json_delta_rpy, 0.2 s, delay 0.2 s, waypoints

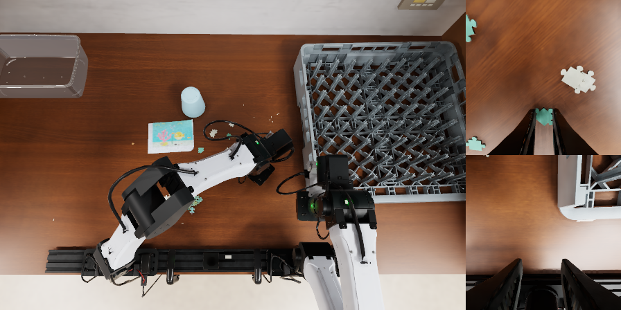R 139 -250 128, 14 -1 -99, -1 -100 1, 37. L 265 -117 14, 13 -7 -99, -66 -75 -4, 17. Camera 32 -45 885, 30 -1 -95, 0 -100 1

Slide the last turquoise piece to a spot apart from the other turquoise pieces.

{"right": {"position": {"x": 0.6, "y": -0.2, "z": -0.1}, "rotation": {"roll": 0.1, "pitch": -0.6, "yaw": 0.4}, "grip": 0.39}, "left": {"position": {"x": 5.1, "y": -3.6, "z": 7.9}, "rotation": {"roll": -2.5, "pitch": -0.8, "yaw": -0.7}, "grip": 0.16}}
